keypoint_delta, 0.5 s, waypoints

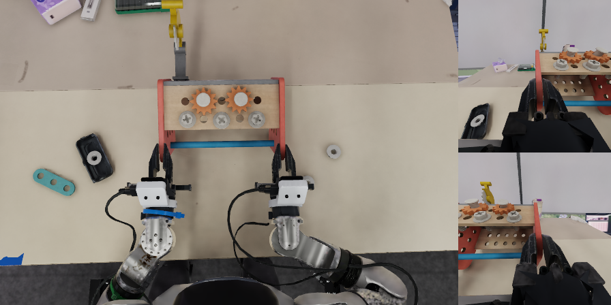R 109 687 191, -1 -2 100, 100 0 1, 11. L -121 681 189, -2 -3 100, 100 0 2, 10. Camera 847, 1 97 26, 100 -1 0

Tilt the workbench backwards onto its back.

R500485521511530498489530498 L500485520490530500510530500
